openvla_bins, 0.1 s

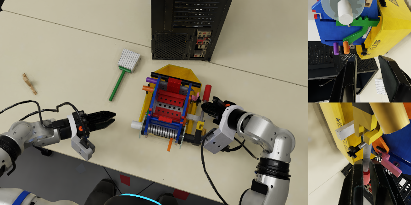R 130 13 820, -52 -24 82, -68 -46 -57, 7. L -110 40 827, 91 -21 34, -21 49 85, 27. Camera 942, 0 -32 -95

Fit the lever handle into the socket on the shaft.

128 129 128 128 128 128 0 128 128 128 128 128 128 83
